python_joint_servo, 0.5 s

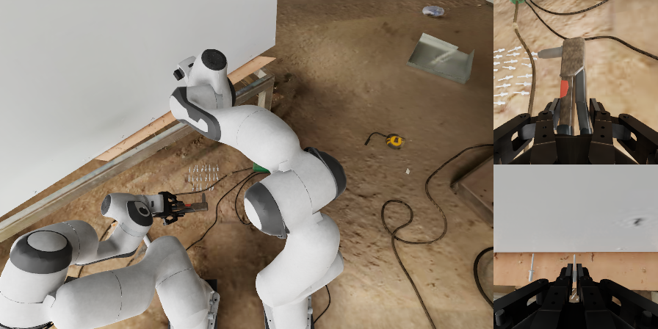R joints 22 4 4 -110 12 143 -66, 613 148 399, 38 33 -86, 64 -77 -1, 5. L joints -64 -42 112 -163 10 162 84, 342 235 54, 26 -58 -77, -96 -6 -27, 35. Camera -176 -9 1205, 53 -3 -85, -6 -100 0
right.servo_j([0.385, 0.071, 0.079, -1.919, 0.210, 2.497, -1.159])
right.gripper.move(0.005)
left.servo_j([-1.112, -0.735, 1.951, -2.840, 0.169, 2.828, 1.471])
left.gripper.move(0.035)

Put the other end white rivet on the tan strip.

right.servo_j([0.388, 0.057, 0.087, -1.941, 0.196, 2.515, -1.147])
right.gripper.move(0.000)
left.servo_j([-1.252, -0.759, 2.054, -2.775, 0.162, 2.870, 1.459])
left.gripper.move(0.000)
